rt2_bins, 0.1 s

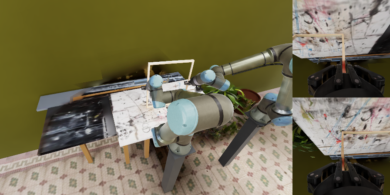R 360 136 229, 70 -12 -71, 17 98 1, 12. L 414 464 227, 69 -11 -71, 17 99 1, 12. Camera -430 807 929, 70 -27 -66, -35 -94 1

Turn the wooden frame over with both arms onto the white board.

0 128 128 126 128 128 128 255 128 128 126 128 128 128 255
